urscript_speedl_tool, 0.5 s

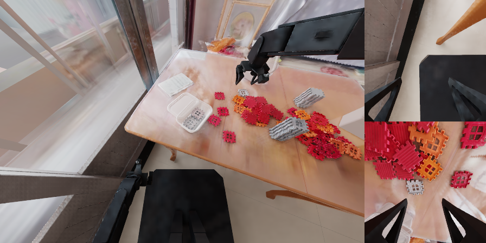R 315 345 429, 2 100 0, -100 2 2, 74. L -241 716 33, 0 95 30, 100 0 -1, 99. Base. Camera 422, 0 86 50, 100 0 0

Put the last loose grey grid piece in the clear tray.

speedl(in_tool([-0.019, -0.046, 0.063, -0.06, 0.02, -0.12]), a=5) # right
rq_move(64) # right
speedl(in_tool([0.000, 0.000, 0.000, 0.00, 0.00, 0.00]), a=5) # left
rq_move(2) # left
set_base([0.000, 0.000, 0.000])
